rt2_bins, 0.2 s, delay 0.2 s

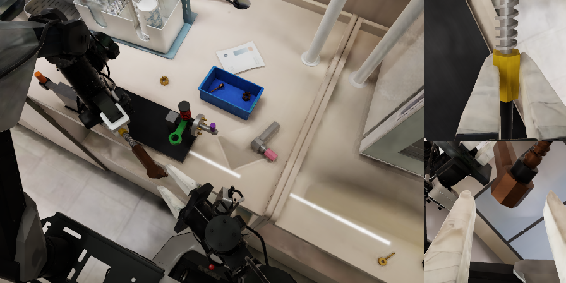R 249 171 108, 34 93 -13, -64 12 -76, 48. L 311 331 84, -15 -34 -93, -92 40 1, 17. Camera 145 13 695, 35 17 -92, 44 -90 0

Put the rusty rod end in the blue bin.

0 128 128 131 138 157 120 130 128 128 128 128 128 128 255
